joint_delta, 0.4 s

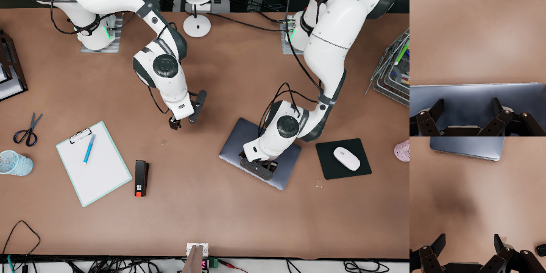R joints 38 28 7 -103 -3 134 -25, 473 -62 126, 2 6 -100, 94 -34 -1, 88. L joints -17 43 -6 -99 1 152 5, 652 230 24, 15 -12 -98, -49 -87 3, 89. Camera 858 28 1039, -31 0 -95, -1 100 0

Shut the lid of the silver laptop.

R500500500500500500500501 L482514521515512500481500
